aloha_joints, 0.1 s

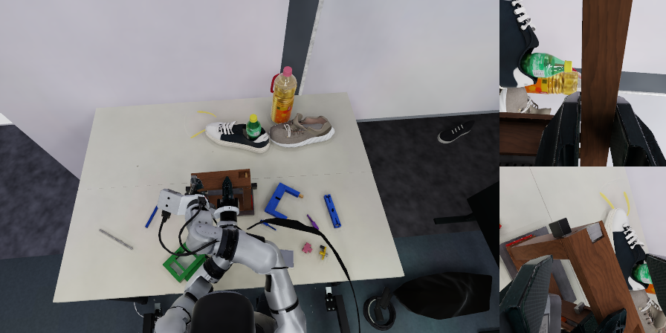R joints -126 -11 64 34 56 79 10, 366 102 288, 73 26 -63, 68 -32 66, 62. L joints -47 -4 -31 5 -84 -45 36, 420 5 225, 100 1 1, -1 6 100, 16. Camera 36 -40 1035, 47 -3 -88, -5 -100 1
[-0.817, -0.075, -0.543, 0.088, -1.464, -0.782, 0.632, 0.20, -2.207, -0.199, 1.118, 0.595, 0.986, 1.386, 0.182, 0.76]

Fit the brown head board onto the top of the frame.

[-0.804, -0.063, -0.567, 0.113, -1.443, -0.771, 0.630, 0.00, -2.207, -0.199, 1.118, 0.595, 0.986, 1.386, 0.182, 0.76]
